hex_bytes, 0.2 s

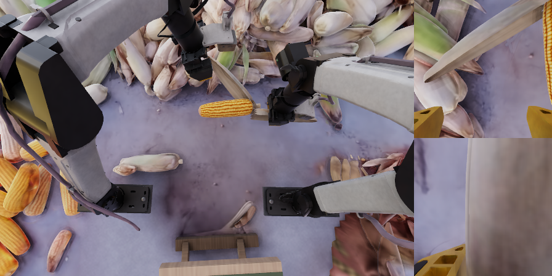R 203 556 205, -5 100 -1, -2 -1 -100, 25. L -10 447 320, 32 95 2, 13 -3 -99, 67. Camera 660, -1 97 23, 100 1 0

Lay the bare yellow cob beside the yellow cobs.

800800800800800800FFF8139397F280971780536D
